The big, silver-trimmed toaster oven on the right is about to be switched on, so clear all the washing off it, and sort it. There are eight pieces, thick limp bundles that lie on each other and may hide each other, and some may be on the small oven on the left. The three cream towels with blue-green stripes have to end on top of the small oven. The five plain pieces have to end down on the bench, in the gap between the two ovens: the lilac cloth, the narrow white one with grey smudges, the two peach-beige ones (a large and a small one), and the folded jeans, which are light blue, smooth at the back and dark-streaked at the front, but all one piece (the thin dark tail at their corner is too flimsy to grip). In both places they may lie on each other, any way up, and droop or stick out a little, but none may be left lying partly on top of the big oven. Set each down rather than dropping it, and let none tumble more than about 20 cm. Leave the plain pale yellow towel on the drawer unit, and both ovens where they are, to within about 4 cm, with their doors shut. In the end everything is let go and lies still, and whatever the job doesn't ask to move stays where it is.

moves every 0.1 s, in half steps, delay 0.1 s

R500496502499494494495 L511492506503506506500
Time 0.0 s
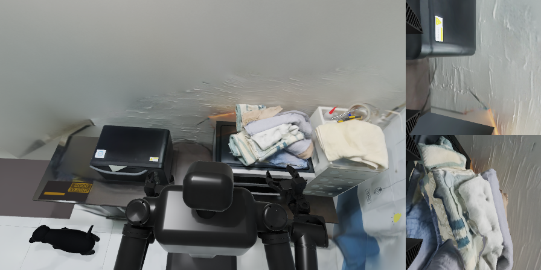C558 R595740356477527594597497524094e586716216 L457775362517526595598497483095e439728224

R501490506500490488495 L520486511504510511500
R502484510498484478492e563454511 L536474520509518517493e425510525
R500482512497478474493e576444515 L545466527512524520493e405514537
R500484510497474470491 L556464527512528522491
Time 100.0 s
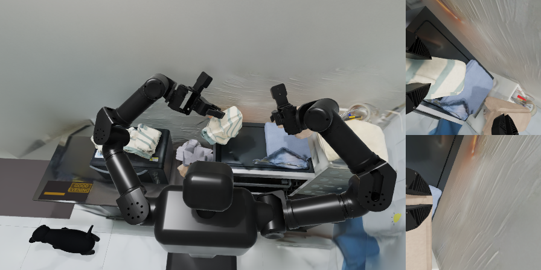C558 R587691398510572569591466523011e629656300 L525695399572566522550473418033e418681357

R429512488500470500490 L428498507501482504490
R429510488500470500490 L430498506498482502490
R429512488500470500490 L428498507498480502490
R431512488500470500490 L428496507501480504490
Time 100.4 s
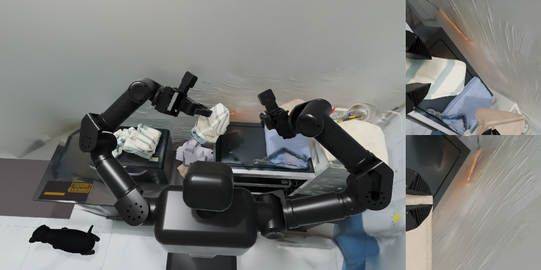C558 R574693396496572570585466540011e629656302 L512694400568567530560473425033e409681350

R429512488500472500490 L428496507500482502490
R429512488500472500490e490490514 L430498506500482502490
R429514488500472498490 L428500507498482502490
R431514488500474498490 L430498504498482502490
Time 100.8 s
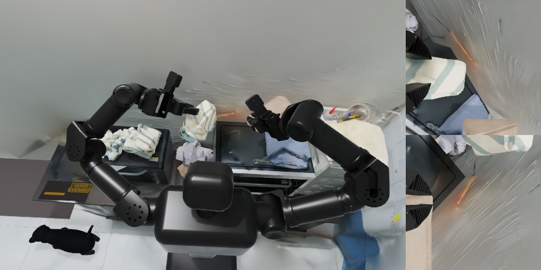C558 R559695393482572567575466557011e628656305 L497693402562568539570474434033e400681343

R429516488498474500490 L428500507498482502490
R429516488498476500490 L428500507498482502490
R429516488500476498490 L428502507498482502490
R431516488500476498490 L430502506498482502490
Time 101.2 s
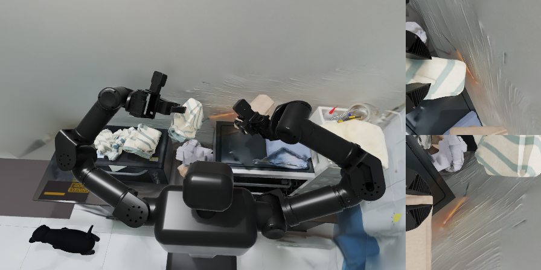C558 R545698391470572562563465570011e625654309 L482693403555569547579475444033e394682335

R431518488500476500490 L428504507498484502490
R429518488500476500490 L428504507498484502490
R431518488498478500490 L428504507498482500490
R431518488498478500490 L428504507498484500490
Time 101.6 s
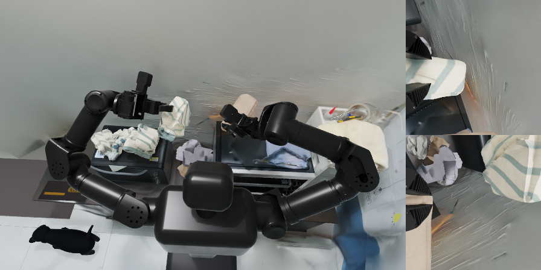C558 R530701389460572556550465579011e621651314 L467693405548570553586476455033e389683328

R431518488500478498490 L428506507498484500490
R430518486500478498490 L428506507498484500490
R431518488500478500490 L428506507496484501490
R431518488498478500490 L428506507496484501490
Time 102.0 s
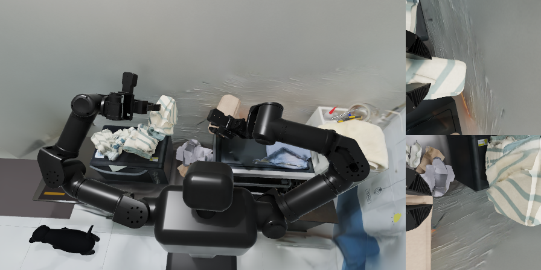C558 R516705386453573549536465586011e615649321 L453694406541571557591476465033e385686322

R431520488498478500490 L428506507498484500490
R431518490500478500490 L428506507498484500490
R433522489498478498490 L426506507498484500490
R433522489498480498490 L428508507498484500490
